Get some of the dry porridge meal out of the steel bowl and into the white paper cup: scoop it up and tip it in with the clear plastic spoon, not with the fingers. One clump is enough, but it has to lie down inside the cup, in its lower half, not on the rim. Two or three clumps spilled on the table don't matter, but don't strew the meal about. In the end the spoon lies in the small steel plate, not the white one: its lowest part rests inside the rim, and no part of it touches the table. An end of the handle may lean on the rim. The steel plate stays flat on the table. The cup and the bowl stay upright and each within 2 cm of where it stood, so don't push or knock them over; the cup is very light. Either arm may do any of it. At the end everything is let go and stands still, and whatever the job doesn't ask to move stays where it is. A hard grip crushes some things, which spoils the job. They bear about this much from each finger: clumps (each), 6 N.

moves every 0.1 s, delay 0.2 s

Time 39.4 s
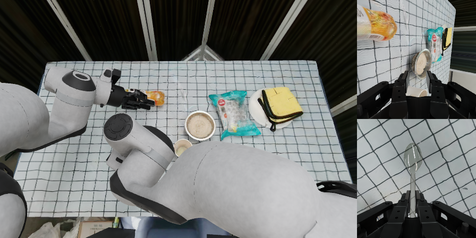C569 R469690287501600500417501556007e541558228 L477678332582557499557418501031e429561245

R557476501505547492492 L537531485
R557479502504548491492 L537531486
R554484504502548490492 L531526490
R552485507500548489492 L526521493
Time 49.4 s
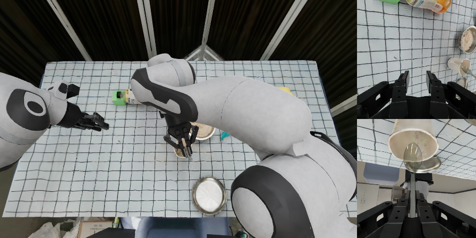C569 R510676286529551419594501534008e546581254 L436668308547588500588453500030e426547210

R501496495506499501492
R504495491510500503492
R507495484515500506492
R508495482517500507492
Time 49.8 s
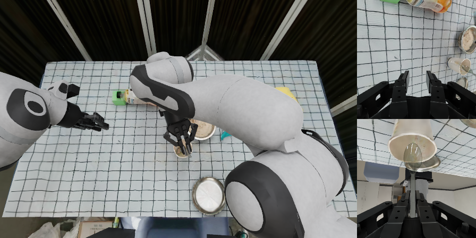C569 R510675286529552419594500534008e545582254 L436668308547588500588453500030e426547210

R508500482518499507492
R509501482517498506492
R508504484517497506492
R509506486517496507492
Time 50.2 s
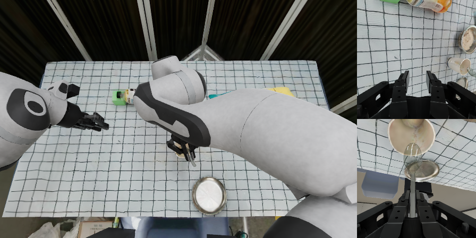C569 R513673281524572435594500535008e549563237 L436668308547588500588453500030e426547210

R509506487517496508492
R510507487516496508492
R510509489516495508492
R509509490516495508492
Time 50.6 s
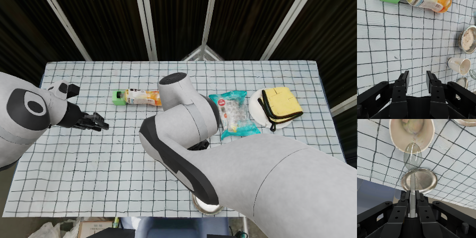C569 R516675276519587455591501540008e548551216 L436668308547588500588453500030e426547210

R509510491516496508492
R509509492516496508492
R509510493516495509492
R507510493516495509492
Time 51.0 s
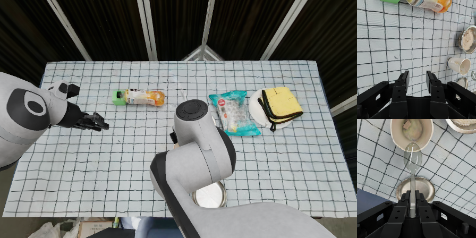C569 R519679272511597478588500547008e543547195 L436668308547588500588453500030e426547210

R506509495513496508492
R504507496510497507492
R501503499504499504492
hold
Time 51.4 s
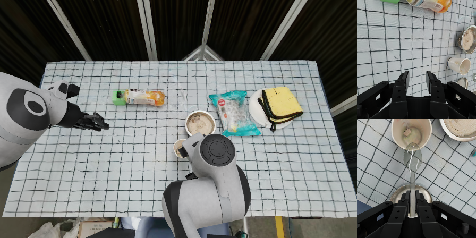C569 R522683270501600499585500552008e541546182 L436668308547588500588453500030e426547210

hold
hold
hold
hold
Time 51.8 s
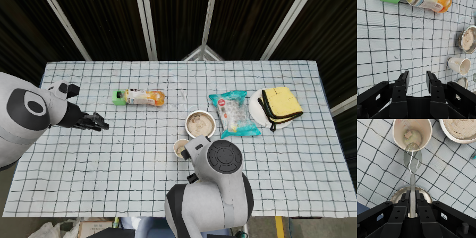C569 R523683270499600501585501553008e542546181 L436668308547588500588453500030e426547210

hold
R506503493500495499492
R511505486499491499492
R520509477499487499492
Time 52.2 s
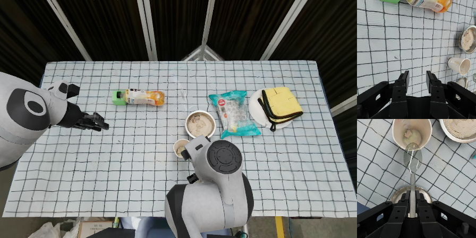C569 R523683270499600501584500554008e542546180 L436668308547588500588453500030e426547210

R523509474499485499492
R524511472499484499492
R522511473499483499492
R520513476499484499492
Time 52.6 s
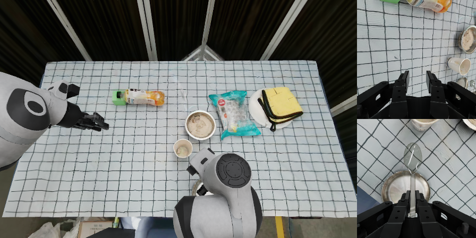C569 R531687260502600498572500569008e542547175 L436668308547588500588453500030e426547210

R520515476500484499492
R517523481500486499492e371567451
R518537478499486498492e387560475
R517548482499489498492e415540512
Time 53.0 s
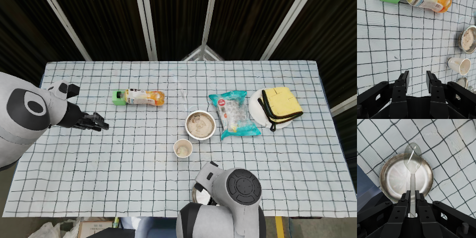C569 R536689253503600498559500581008e533551167 L436668308547588500588453500030e426547210

R514550488499493499492e442520539
R509539494500496500492e465508543
R503526499e483501537
R499514502
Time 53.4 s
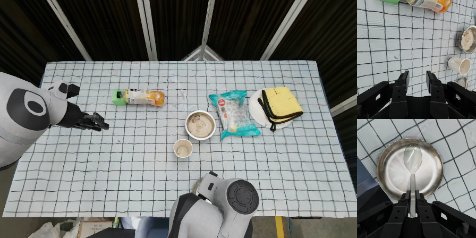C569 R540701248505600497551500586008e510562166 L436668308547588500588453500030e426547210

R499510501
R500507500
R501502501
hold
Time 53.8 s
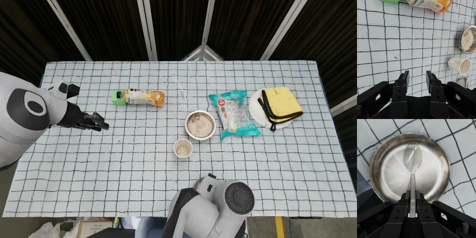C569 R540707248504600498550500587008e506562176 L436668308547588500588453500030e426547210

hold
hold
hold
R501500500500500500518
R501499500500500500518
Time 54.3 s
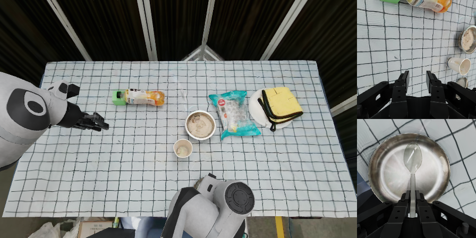C569 R540708248504600498550500587008e506562177 L436668308547588500588453500030e426547210

R500491501500500500518
R499484502500500500509
R498473502
R499467502
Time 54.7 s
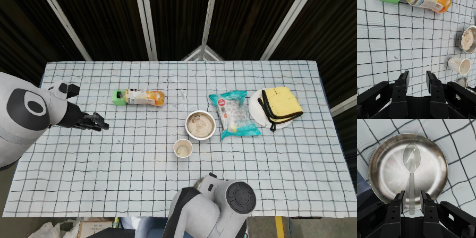C569 R540705249504600498550500587026e506562174 L436668308547588500588453500030e426547210

R499464503
R499466502
R500475502
R500481502
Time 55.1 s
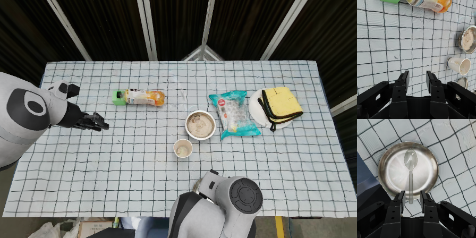C569 R539693250504600499549499587026e508567156 L436668308547588500588453500030e426547210

R500492501e496508493
R500497500e495506497
hold
hold
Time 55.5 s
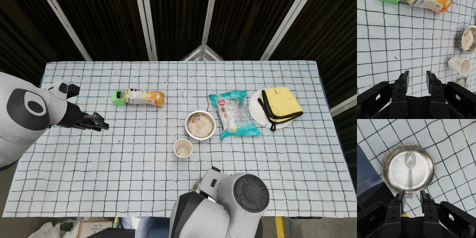C569 R539686251504600498550500587026e507572148 L436668308547588500588453500030e426547210

hold
hold
hold
hold
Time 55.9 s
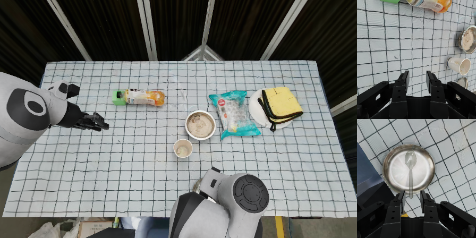C569 R539686250504600498550500587026e507573148 L436668308547588500588453500030e426547210

hold
hold
hold
hold
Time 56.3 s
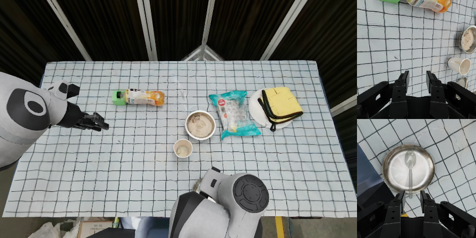C569 R539686251504600498550500587026e507573148 L436668308547588500588453500030e426547210

hold
hold
hold
hold
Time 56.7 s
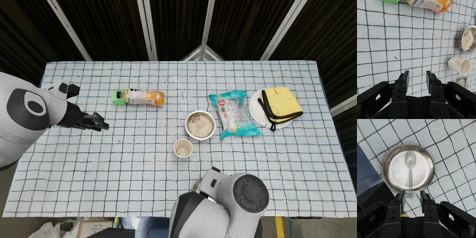C569 R539686251504600498550500587026e507573148 L436668308547588500588453500030e426547210

done
